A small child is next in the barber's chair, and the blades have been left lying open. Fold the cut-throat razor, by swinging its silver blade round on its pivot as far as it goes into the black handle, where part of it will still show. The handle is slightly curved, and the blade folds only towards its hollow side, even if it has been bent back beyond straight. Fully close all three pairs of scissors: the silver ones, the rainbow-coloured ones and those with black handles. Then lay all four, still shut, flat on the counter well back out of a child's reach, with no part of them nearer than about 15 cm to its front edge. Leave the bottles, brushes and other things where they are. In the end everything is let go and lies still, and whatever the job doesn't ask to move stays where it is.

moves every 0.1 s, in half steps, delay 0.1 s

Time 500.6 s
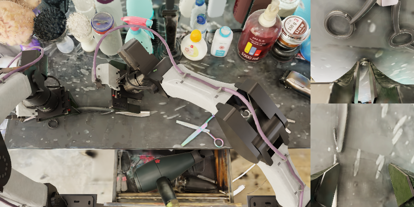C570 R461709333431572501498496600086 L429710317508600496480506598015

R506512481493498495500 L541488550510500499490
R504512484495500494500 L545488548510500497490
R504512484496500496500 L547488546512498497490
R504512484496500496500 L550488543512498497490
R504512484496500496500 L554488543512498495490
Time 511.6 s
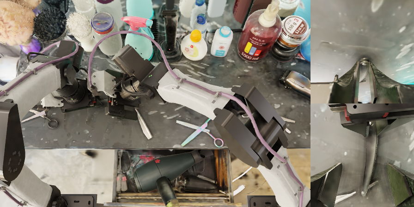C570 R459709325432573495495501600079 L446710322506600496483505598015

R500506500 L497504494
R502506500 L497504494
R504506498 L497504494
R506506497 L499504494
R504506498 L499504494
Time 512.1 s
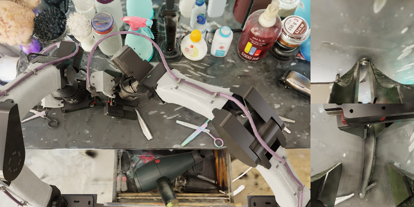C570 R458709326432573496495501600079 L446710322506600496483505598015

R504506498 L499504494
R504506498 L497504494
R504506498 L497504494
R504506498 L497504494
R504506498 L499504494
R504506498 L499504494
R504506498 L499504494
R504504498 L497504494
R504504498 L497504494
R502504498 L497504494
R502504498 L499504494
R502476500502500502500 L500496496
R500450500 L500490498
R504426502504502504509 L494484499
R506404501509502505509 L490480499
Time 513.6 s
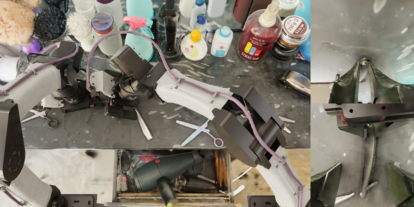C570 R459709326433574495495502600080 L446710322506600496483505598015

R508400503509502509506 L474478499
R507396507511500511500 L460478498
R503404512511500513500 L440480498
R501416514511500513500 L433480496
R495420515511500515500 L449480495
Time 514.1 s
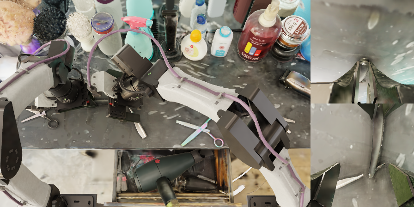C570 R462707323437577493496505600086 L440710323507600496481505598015

R491424515513498515500 L457482492
R490428517514498517500 L463482490500506500490
R490430517514498517500 L463482491
R490430517514500517500 L467482491
R490434517514500517500 L475482490
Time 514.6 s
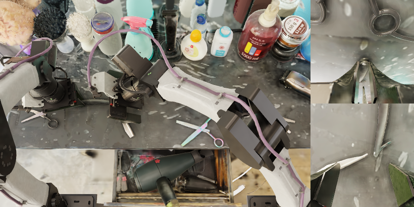C570 R463708323438578493496506600086 L432710323507600496481505598015

R490436517513498515500 L479484490
R488438519514498517500 L479484490
R486438519514498517500 L479484490
R486442519514500517500 L479486492
R486446519514500517500 L481486492
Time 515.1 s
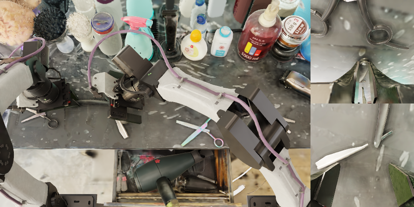C570 R463708323438578492496506600086 L428710323507600497482504598015

R486446519514498517500 L487486491
R486444519516498517500 L491486493
R484442522516498519500 L495486492
R484440522516498519500 L495486492
R482438522516498519500 L495486492
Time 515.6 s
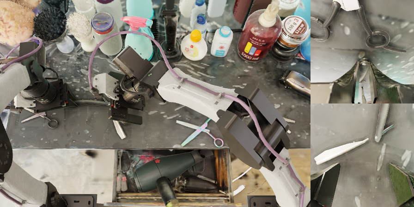C570 R464709322439579492496507600086 L427710323507600497483504598015

R482438522516498519500 L495486492
R484440522514498517500 L495486494
R486444519511498515500 L498486496
R489456515509500511500 L498486502
R495476509505500508500 L499488506
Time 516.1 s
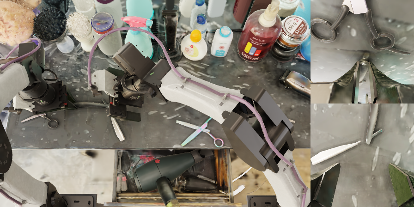C570 R462703324434575496495501600086 L426710321507600494483507598015

R496494500 L499488510
R500506496 L499490510
R501510494 L499494510
R503510494 L499498506
R502508496
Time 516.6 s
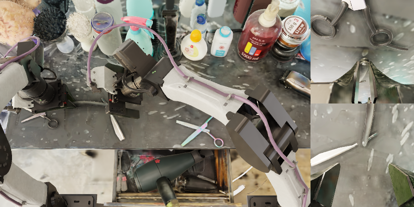C570 R461701325432573498496499600086 L426709321507600495483506598015

R500504496
hold
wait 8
R502516500
R502528500498500498500
R502538500
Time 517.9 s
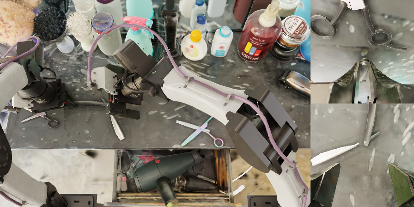C570 R461701325432573497495499600086 L426709322507600495483506598015

R504546500
R504548500
R504550500
R504554500
R506556497497502494500
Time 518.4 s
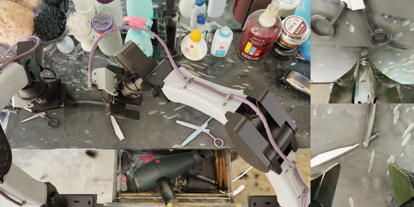C570 R461702325431572498495498600086 L426709322507600495483506598015

R506558497495502494500
R506556499497502494500
R506552499497500494500
R506550499497500494500
R506548497497502494500
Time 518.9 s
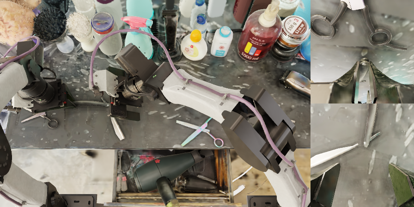C570 R461705325431572498495498600086 L426709322507600495483506598015

R506544497495502494500
R508544497495502494500
R508540497495500494500
R506540497495500494500
R508536497495500494500
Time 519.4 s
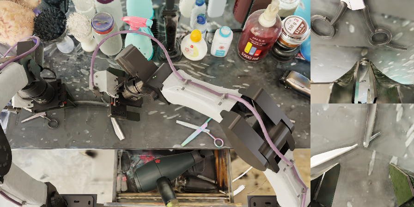C570 R461707325431573498495498600086 L426709322507600495483506598015

R506524497
R504510500
R504510500
R506510499
R506510499
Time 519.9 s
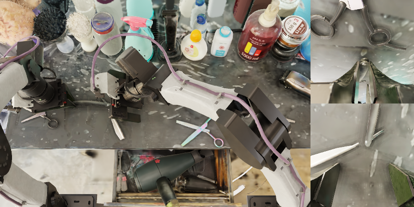C570 R461709325432573497495500600086 L426709322507600496483505598015

R506510499
R506510499
R506510499
R504508500 L506498499
R504508500 L512498501
R506508499 L524498502
R504508500 L534498501
R504508500 L546498500
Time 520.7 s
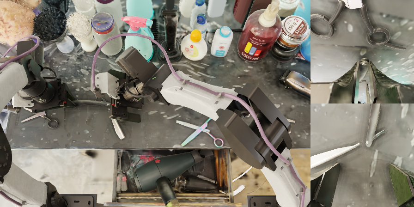C570 R461709325431573496495500600086 L427708322507600496483505598015

R504508500 L550498499
R504508500 L550498499
R504508500 L550498497
R504508500 L550500497
R504508500 L550500497
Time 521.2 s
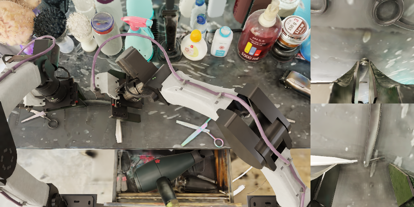C570 R461709325431573496495500600086 L435708322507600496485505599015

R506508499 L548498497
R504508500 L546500498
R504508500 L534500497
R504508500 L530500499
R504508500 L528500499
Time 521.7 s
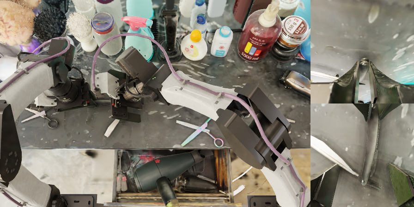C570 R461709325431573496495500600086 L442709322506600496484505599015

R504508500 L528502499
R504508500 L528504499
R504508500 L526506500
R504508500 L520508498
R504508500 L518512498
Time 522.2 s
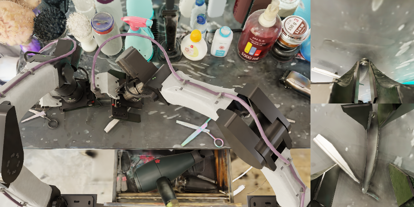C570 R461709325431573496495500600086 L446709322506600496484505599015

R504508500 L512514497
R506508499 L512518495
R506508499 L509516493
R506508499 L509514491
R504508500 L509512489
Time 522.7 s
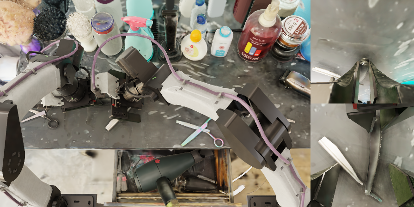C570 R461709325431573496495500600086 L446709323507600498483503598015

R504508500 L509512487
R504508500 L509512487
R506508499 L507512487
R506508499 L503510488
R506508499 L501508488
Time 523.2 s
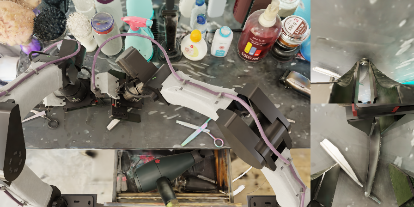C570 R461709325431573496495500600086 L448710323507600497483504598015

R504508500 L499506490
R504508500 L499504492
R506508499 L499502494
R506508499 L499502494
R506508499 L499502494
R504508500 L499502494
R504508500 L499502494
R504508500 L500502496
R506508499 L500502496
R504508500 L500502496
R504508500 L499502494
R506508499 L500502496
R504508504500504496489 L500502498
R503508506496506496489 L500502502
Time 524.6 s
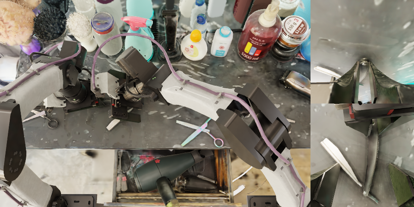C570 R461709325431573496495500600085 L448710323507600497483504598015

R501508510498506496481
R501508512497506494488
R501508510497506494481
R501508508497506494488
R505508506497506492482 L498500502498500500515
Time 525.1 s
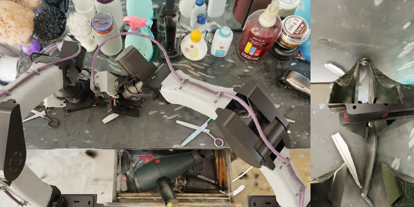C570 R460709326431572497495500600058 L448710323507600497483504598015

R504508504497506492489 L496498502498500500515
R504508504497504492486 L486480501500500500513
R504508502497504492492 L474462504
R504508500497504492487 L456440506
R506508497497504492491 L438420506
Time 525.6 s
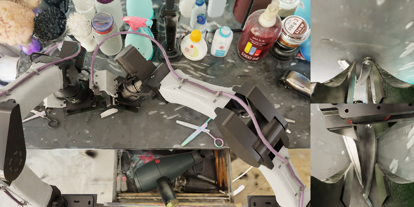C570 R459709327431572497496500600036 L447710322507600495483506598028

R506508497495504492494 L439410512
R506508497495504494470 L443396515508504501517
R506508497495502494471 L451394511506506501517
R506506495497502494479 L454404506504504502510
R506506495497502494479 L456412502504502502517
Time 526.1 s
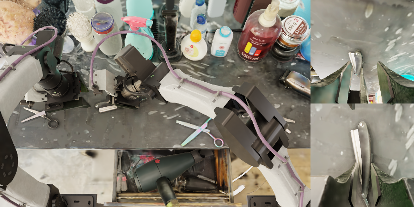C570 R459709327431572497496500600022 L438699323508600494482507598045

R506506495498502496479 L459422496504502502517
R506506497 L468432499504502502510
R506494497 L476442502506502501511
R506486497 L482450504508502501510
R506478497 L482454506508500501507
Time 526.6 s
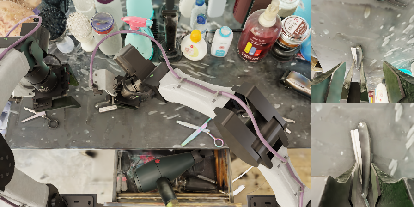C570 R459709327431573497497501600022 L434693323508599492483509598067

R504474498 L483454508510500501500
R500468498 L483454510510500501500
R498462500 L483454512510500501500
R496456500 L483452514512500503500
R492450503503498506490 L483454514512498503500
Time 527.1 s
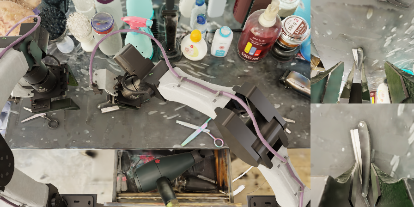C570 R461709326434575496498503600022 L433692322508599491484510598071

R488452503505498508490 L483456512512498501500
R486452505505498510490 L483456512510498501500
R482452506507498511490 L483456512510498501500
R481452508507498511490 L489462511510500501500
R481452508507498511490 L494478503
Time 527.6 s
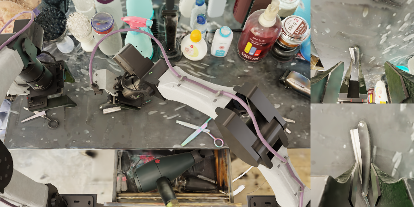C570 R462710326436577496499505600022 L432689323508600495483507598071

R481452510507498511490 L496494498
R481454510507498513490
R481454510507498513490 L498502502
R481456508507498513490 L500502502
R481458508507498513490 L500502504
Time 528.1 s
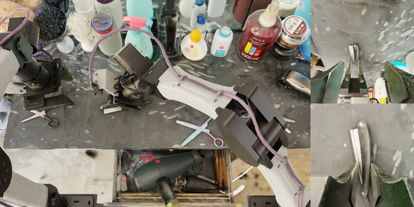C570 R463709326437578495499505600022 L431686323508600496484505599071

R483458508507498513490 L500502504
R483460510507498511490 L500502502
R486468505505498510490 L500504502
R490484501503498506490 L500504502
R498498496 L500504502
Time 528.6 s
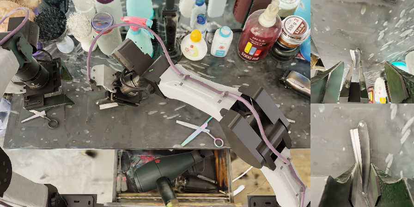C570 R461704327434575498499501600022 L431686323508600496484505599071

R502508496 L500504502
R504508496 L500504502
R502508496 L500504502
R502510496 L500504502
R504510498
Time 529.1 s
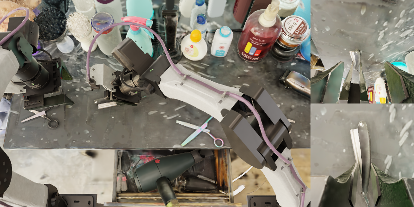C570 R460703327433574498498501600022 L431686323507600496484505599071

R504508498
R504508498
R504510498
R504508498
R504508498
R504508498
R504508498
R497502506498502498490 L490506499500502504500
R491498515498506498490 L482512496501502506500
R472490541502514498490 L457530490499508512500
R456488565504524498490 L434548482500514516500
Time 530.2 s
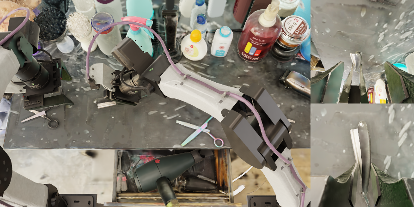C570 R459701328432573499499500600022 L430687323506600496484505599071

R457528572503530494490 L413570472498520522493
R472580565499534488490 L405584469499524526493
R494606541494528484490 L419580478501528528490
R501602528497520486490 L432574486502528526494
R500566522501514492490 L453558496504522520500
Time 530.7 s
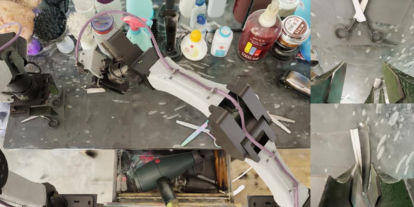C570 R452703338432573508511499599022 L416699318493600494493506600061

R496540520504510496490 L468546499505514512500
R498536516504508496490 L478528500505508508500
R499538514501506494490 L486518497502504504500
R501538512501506494490 L489514495
R501540512501506494490 L493514491
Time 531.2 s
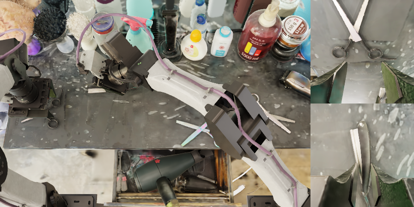C570 R452705339432573509513499599022 L411704319487599497499503600060

R501538512501506494490 L493514491
R501534512501506494490 L495512488
R499518508502504498490 L495510490
R499506506 L497506492
R500508502 L498502498
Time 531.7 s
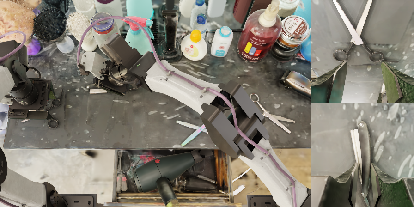C570 R451709340433574511515499599022 L411706318486599497500503600060

R502506500
R502508498
R502506498
R504506498
R504506498
R504506496
R504506498
R504506498
R504506498
R502506496
R502506498
R504506498
R502506498
R502506498
R504506498
R504506498
R502506498500500498516
R502504498500500498516
R502504498500500498514
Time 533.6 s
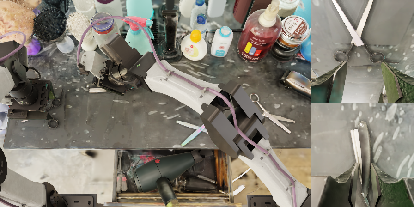C570 R451709341433573512516497599029 L410706318486599497500503600060

R503504494
R501466494500500500500
R500426496502500504500
R528378481504498498500
R553330465505494491500
R589326445504492482508
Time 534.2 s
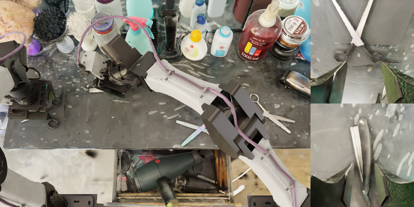C570 R454709340436576511516499599036 L410706318486599497500503600060

R612330435508488479508
R634368427508488475515
R649414423505488471510
R656452431503490472515
R655464437503490474509
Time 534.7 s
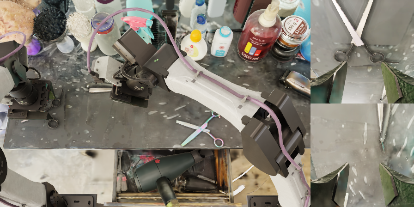C570 R475693326451587506510499600055 L410706318486599497500503600060

R654468451506492477514
R653468461508492479509
R653474465508492479514
R654484467508490477509
R648496472506488475511
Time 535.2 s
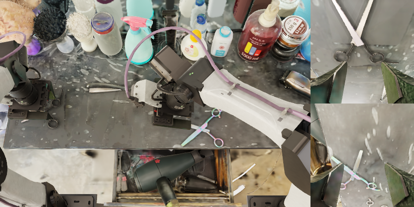C570 R506699314470596501506501600075 L410706318486599497500503600060

R644504476505488473506
R617510485506488475500
R595512489506488477500
R558502496509490487500
R533494505510492497500
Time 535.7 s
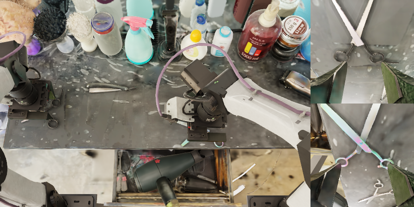C570 R530708308490599496501505600083 L410706318486599497500503600060

R513482513510496503500
R504474518513498507500
R502472516511498507500
R501472512511498507500
R503470510509500507500
